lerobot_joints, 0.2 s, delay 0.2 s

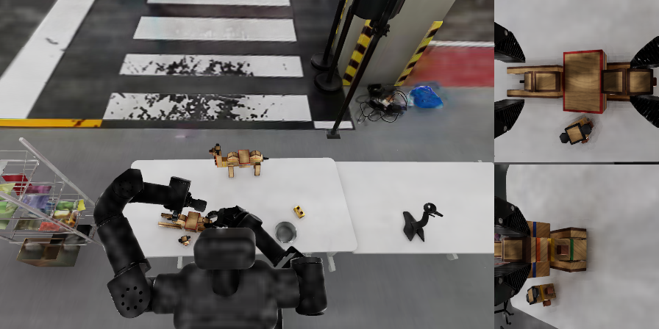R joints -19 -8 43 -88 -164 -34 -47, 395 126 105, 14 72 -68, -98 19 -1, 31. L joints -109 30 -145 -105 43 47 -30, 425 277 152, 4 24 -97, -98 19 1, 46. Camera -94 -38 1429, 53 -4 -85, -4 -100 2
{"right_j1.pos": -18.8, "right_j2.pos": -7.8, "right_j3.pos": 43.0, "right_j4.pos": -87.9, "right_j5.pos": -163.6, "right_j6.pos": -34.1, "right_j7.pos": -47.3, "right_grip.pos": 32, "left_j1.pos": -109.4, "left_j2.pos": 29.5, "left_j3.pos": -144.6, "left_j4.pos": -105.2, "left_j5.pos": 42.7, "left_j6.pos": 47.1, "left_j7.pos": -29.6, "left_grip.pos": 48}

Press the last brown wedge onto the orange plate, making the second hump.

{"right_j1.pos": -18.7, "right_j2.pos": -7.8, "right_j3.pos": 42.9, "right_j4.pos": -86.2, "right_j5.pos": -164.0, "right_j6.pos": -33.0, "right_j7.pos": -47.1, "right_grip.pos": 17, "left_j1.pos": -109.4, "left_j2.pos": 29.5, "left_j3.pos": -144.6, "left_j4.pos": -105.2, "left_j5.pos": 42.7, "left_j6.pos": 47.1, "left_j7.pos": -29.6, "left_grip.pos": 49}
